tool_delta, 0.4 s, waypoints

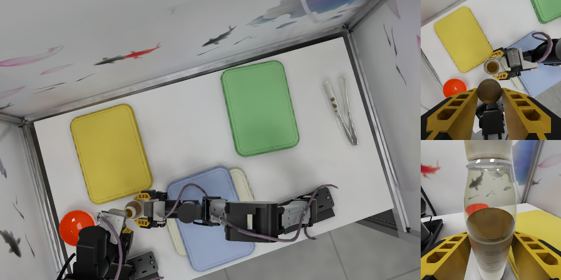R -224 1105 -131, -100 6 0, 0 0 100, 56. L -244 955 -169, 10 92 38, 98 -2 -22, 35. Camera 1212, 0 100 7, 100 0 0

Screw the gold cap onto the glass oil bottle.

R471498495500492499459 L493511512501496502497
